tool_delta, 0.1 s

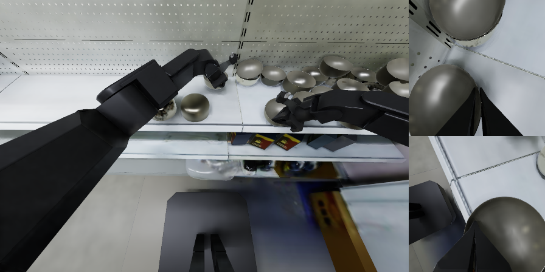R 280 389 291, -40 85 33, 44 -14 89, 0. L 89 391 511, 48 81 33, 40 13 -91, 8. Base. Camera 428, 0 87 49, 100 0 0

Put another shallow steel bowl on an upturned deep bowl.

R505504492500500499500 L493506483498498499492 B500500500
